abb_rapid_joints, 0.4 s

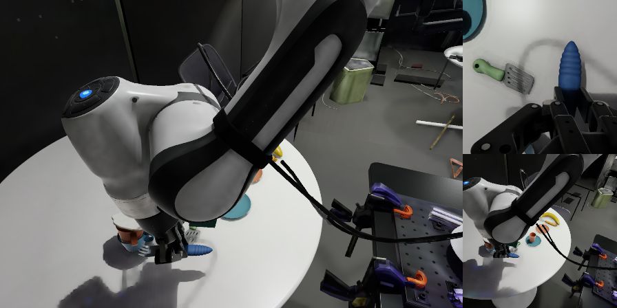R joints 8 38 15 -101 -19 127 12, 583 200 73, -12 -16 -98, -37 92 -10, 22. Camera 390 455 533, 27 -75 -60, -94 -33 0
MoveAbsJ [7.6,37.8,15.1,-101.1,-19.0,127.5,12.0], vmax, fine, tool0;
g_MoveTo 22.2;

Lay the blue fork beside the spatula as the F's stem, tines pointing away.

MoveAbsJ [10.8,37.0,10.7,-107.2,-16.0,128.0,32.6], vmax, fine, tool0;
g_MoveTo 0.0;
